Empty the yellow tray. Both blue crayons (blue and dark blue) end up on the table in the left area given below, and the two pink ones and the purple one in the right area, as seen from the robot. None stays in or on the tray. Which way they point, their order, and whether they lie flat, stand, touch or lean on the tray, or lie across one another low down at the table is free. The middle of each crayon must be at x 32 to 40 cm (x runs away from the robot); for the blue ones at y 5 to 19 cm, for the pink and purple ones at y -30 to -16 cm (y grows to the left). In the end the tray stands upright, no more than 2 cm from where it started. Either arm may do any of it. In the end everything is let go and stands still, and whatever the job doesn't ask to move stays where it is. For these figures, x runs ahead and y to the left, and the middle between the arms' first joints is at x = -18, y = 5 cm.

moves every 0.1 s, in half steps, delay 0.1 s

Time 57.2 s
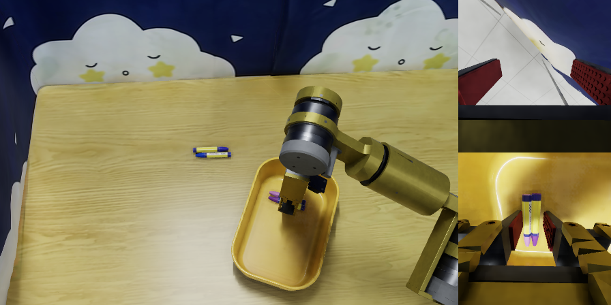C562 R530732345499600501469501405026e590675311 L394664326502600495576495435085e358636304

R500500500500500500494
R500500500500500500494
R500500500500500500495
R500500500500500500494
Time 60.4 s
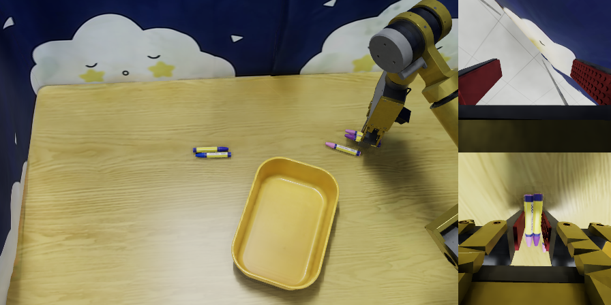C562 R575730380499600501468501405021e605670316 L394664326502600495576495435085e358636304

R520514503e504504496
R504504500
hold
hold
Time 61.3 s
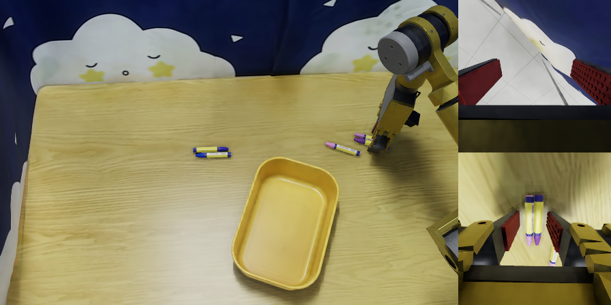C562 R578732380500600501468501405039e606671315 L394664326502600495576495435085e358636304

hold
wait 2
R500472500
R500444500
R500414504
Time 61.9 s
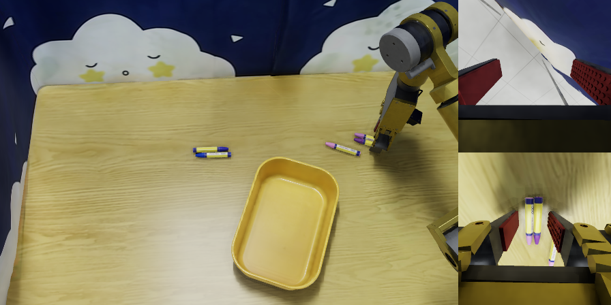C562 R578727380500600501468501405040e605669317 L394664326502600495576495435085e358636304

R498394502
R496386498
R496386494
R498434498e503462520
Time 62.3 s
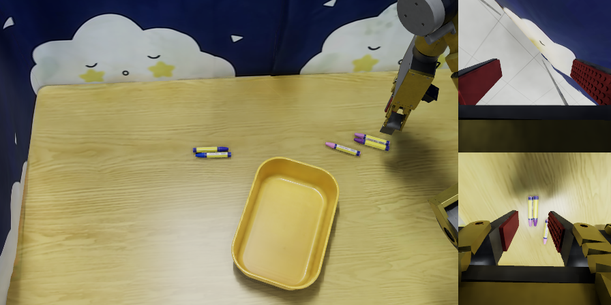C562 R578707379500600501468500405040e604661321 L394664326502600495576495435085e358636304

R498482502e510484508
hold
hold
hold
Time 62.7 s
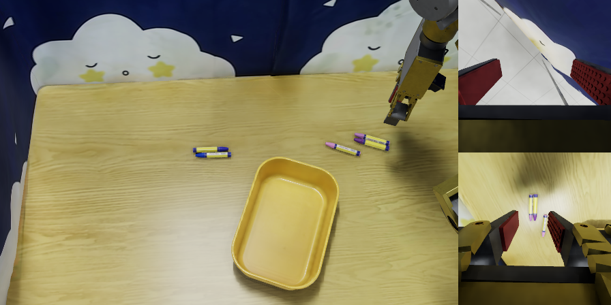C562 R578701379499600501468501405040e604657323 L394664326502600495576495435085e358636304

hold
hold
hold
hold
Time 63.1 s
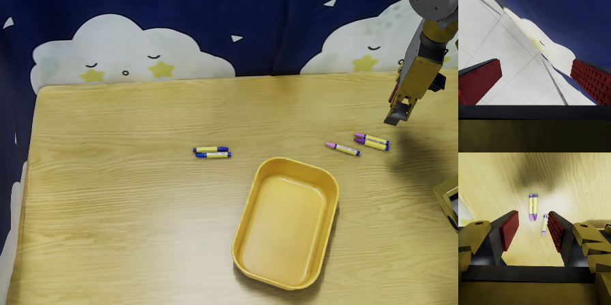C562 R578701379499600501468501405040e604657323 L394664326502600495576495435085e358636304

hold
hold
hold
hold
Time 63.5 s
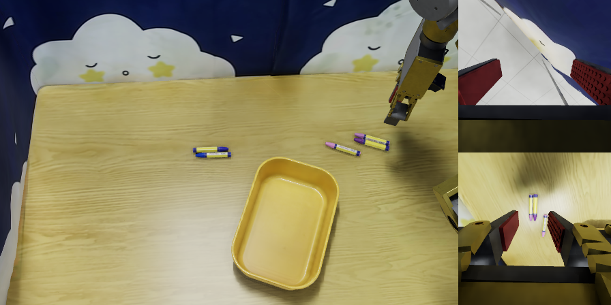C562 R578701379499600501468501405040e604657323 L394664326502600495576495435085e358636304

hold
hold
hold
hold
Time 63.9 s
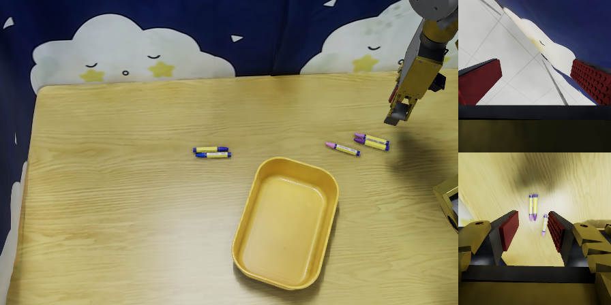C562 R578701379499600501468501405040e604657323 L394664326502600495576495435085e358636304

done
